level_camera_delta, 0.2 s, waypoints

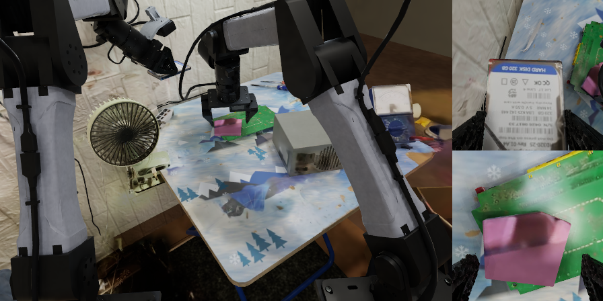R -7 416 619, 0 98 22, 100 -2 9, 93. L -172 290 695, 46 74 48, 72 0 -69, 67. Camera 461, -2 64 76, 100 4 0

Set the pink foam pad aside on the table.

R497512502502500501501 L503494499501501499489
